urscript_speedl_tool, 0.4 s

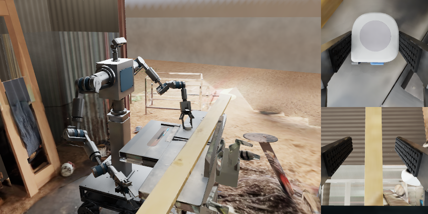R -116 831 943, 56 0 -83, 1 100 1, 64. L 221 833 1793, 9 90 -43, -98 0 -21, 59. Camera 847, 0 34 94, 100 0 0

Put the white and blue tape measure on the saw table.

speedl(in_tool([0.000, 0.000, 0.000, 0.00, 0.00, 0.00]), a=5) # right
rq_move(75) # right
speedl(in_tool([0.031, -0.002, -0.079, 0.00, -0.01, 0.00]), a=5) # left
rq_move(206) # left
